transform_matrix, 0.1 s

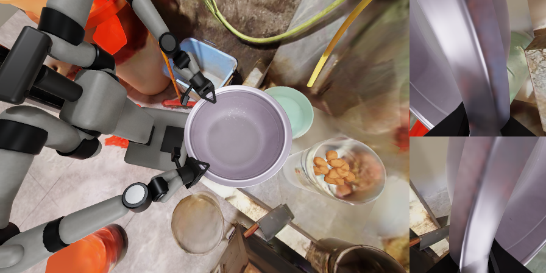R 405 -151 526, 54 36 -76, 42 66 62, 15. L 388 130 524, 57 -31 -76, -48 62 -61, 15. Camera 465 -149 1063, -16 21 -97, 98 17 -12
right matrix: -0.727 0.422 0.542 0.405 0.655 0.662 0.364 -0.151 -0.205 0.620 -0.757 0.526; gripper: 0.015
left matrix: -0.670 -0.482 0.565 0.388 -0.715 0.625 -0.314 0.130 -0.202 -0.614 -0.763 0.524; gripper: 0.015

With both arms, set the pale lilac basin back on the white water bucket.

right matrix: -0.734 0.424 0.530 0.418 0.651 0.663 0.370 -0.144 -0.195 0.616 -0.763 0.526; gripper: 0.000
left matrix: -0.665 -0.492 0.562 0.398 -0.721 0.621 -0.309 0.138 -0.197 -0.610 -0.767 0.524; gripper: 0.000
